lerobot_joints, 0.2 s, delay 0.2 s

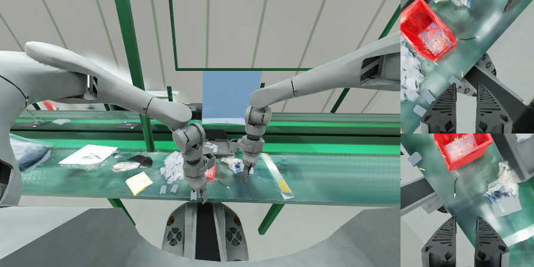R joints 34 -41 -131 -110 108 -68 -4, 156 -211 86, -4 -6 -100, 83 -56 0, 62. L joints -24 32 122 -125 -146 40 47, 72 33 62, 5 -7 -100, -76 -65 1, 62. Base. Camera -238 26 576, 87 0 -50, 0 -100 0
{"right_j1.pos": 34.2, "right_j2.pos": -41.2, "right_j3.pos": -131.2, "right_j4.pos": -110.2, "right_j5.pos": 108.5, "right_j6.pos": -67.5, "right_j7.pos": -4.1, "right_grip.pos": 52, "left_j1.pos": -23.7, "left_j2.pos": 31.9, "left_j3.pos": 122.2, "left_j4.pos": -125.1, "left_j5.pos": -145.9, "left_j6.pos": 40.5, "left_j7.pos": 47.1, "left_grip.pos": 52, "forward.pos": 0.0, "left.pos": 0.0, "turn_left.pos": 0.0}

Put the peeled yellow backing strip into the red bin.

{"right_j1.pos": 34.2, "right_j2.pos": -41.2, "right_j3.pos": -131.2, "right_j4.pos": -110.2, "right_j5.pos": 108.5, "right_j6.pos": -67.5, "right_j7.pos": -4.1, "right_grip.pos": 52, "left_j1.pos": -23.7, "left_j2.pos": 31.9, "left_j3.pos": 122.2, "left_j4.pos": -125.1, "left_j5.pos": -145.9, "left_j6.pos": 40.5, "left_j7.pos": 47.1, "left_grip.pos": 52, "forward.pos": 19.6, "left.pos": -2.7, "turn_left.pos": 0.0}
